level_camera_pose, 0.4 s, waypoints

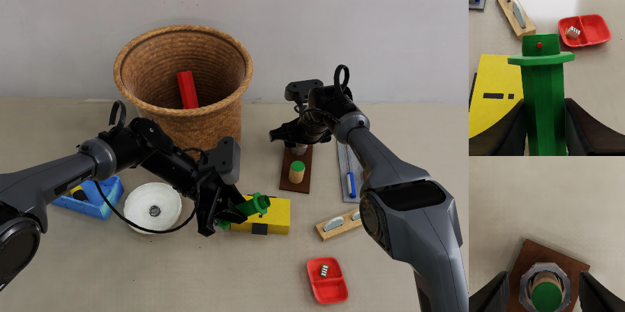R 149 679 591, -9 92 39, 98 1 20, 51. L 10 605 361, 71 70 -11, -4 -11 -99, 26. Camera 723, 0 78 63, 100 0 0
R537670398491592539598501520051 L503651340571570489496489401026

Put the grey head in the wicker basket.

R537672398492592538598500520000 L502651340571570489496489401000
